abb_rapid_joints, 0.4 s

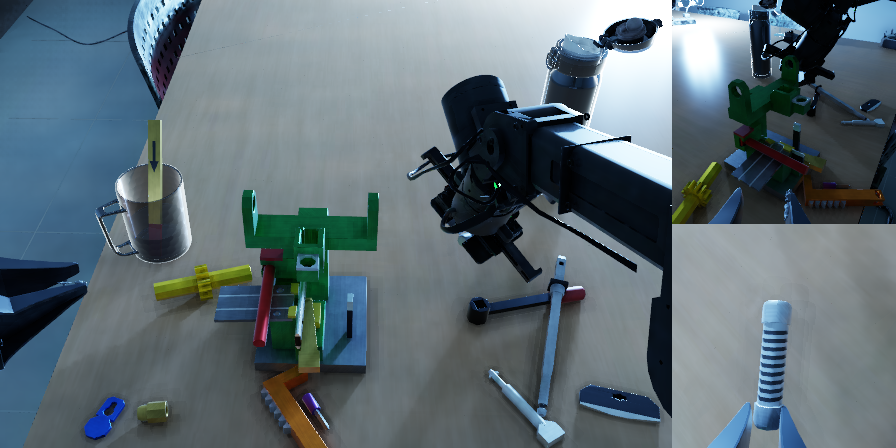R joints 16 129 110 -39 9 67, 547 -165 64, 51 -1 -86, -69 -60 -41, 13. L joints 7 74 34 23 64 19, 327 193 195, 54 -83 -11, -84 -54 -4, 21. Camera -58 -41 600, 75 3 -65, 5 -100 0
T_ROB_R: MoveAbsJ [16.0,128.9,110.5,-39.5,9.0,67.4], vmax, fine, tool0;
T_ROB_R: g_MoveTo 12.8;
T_ROB_L: MoveAbsJ [7.4,73.7,34.3,22.6,64.2,19.3], vmax, fine, tool0;
T_ROB_L: g_MoveTo 21.0;

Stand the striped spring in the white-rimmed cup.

T_ROB_R: MoveAbsJ [16.0,120.7,112.5,-51.3,-3.0,82.6], vmax, fine, tool0;
T_ROB_R: g_MoveTo 0.0;
T_ROB_L: g_MoveTo 20.0;
